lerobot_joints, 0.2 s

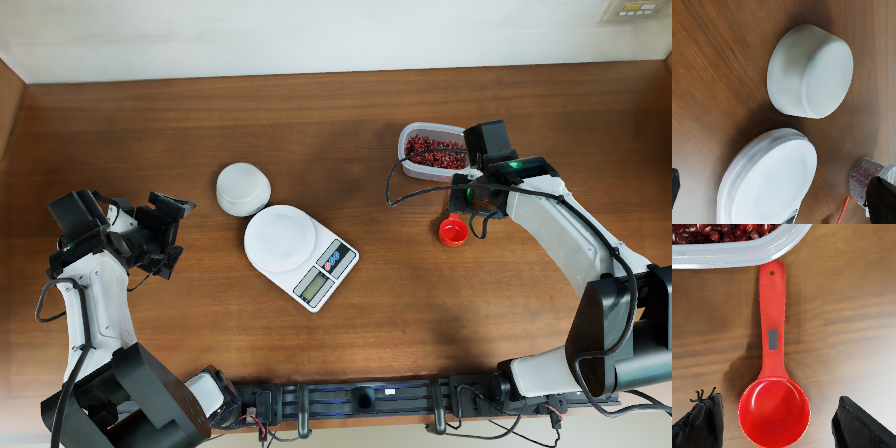R joints 9 91 62 -43 7 21, 346 -213 103, 33 -7 -94, -21 -98 -1, 45. L joints 32 77 50 -40 36 -35, 299 317 136, 57 -34 -75, 66 -36 66, 94. Camera -15 51 864, 39 -1 -92, -4 -100 0
{"right_j1.pos": 9.0, "right_j2.pos": 90.6, "right_j3.pos": 62.0, "right_j4.pos": -43.2, "right_j5.pos": 6.7, "right_j6.pos": 20.7, "right_grip.pos": 48, "left_j1.pos": 31.8, "left_j2.pos": 76.8, "left_j3.pos": 50.1, "left_j4.pos": -40.4, "left_j5.pos": 35.7, "left_j6.pos": -34.7, "left_grip.pos": 99}

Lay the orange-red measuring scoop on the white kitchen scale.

{"right_j1.pos": 9.1, "right_j2.pos": 90.6, "right_j3.pos": 62.0, "right_j4.pos": -43.2, "right_j5.pos": 6.7, "right_j6.pos": 20.7, "right_grip.pos": 49, "left_j1.pos": 31.9, "left_j2.pos": 76.4, "left_j3.pos": 50.7, "left_j4.pos": -40.1, "left_j5.pos": 36.2, "left_j6.pos": -34.1, "left_grip.pos": 100}
